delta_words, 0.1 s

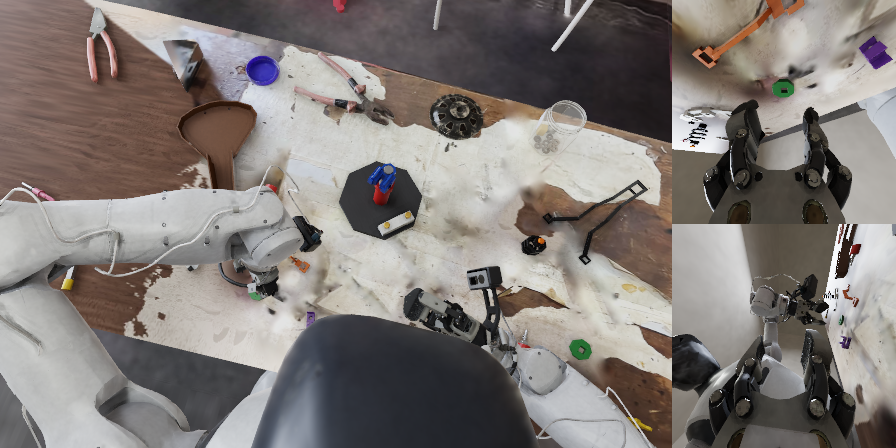R 141 723 108, -82 -27 50, -26 96 10, 53. L -154 797 154, -20 97 -13, 54 0 -84, 57. Camera 868, 0 95 32, 100 0 0

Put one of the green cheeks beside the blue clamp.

R right 0 tipaway 0 open 1 L left 5 down 3 near 3 tipnear 1 cw 1 tipleft 1 open 1
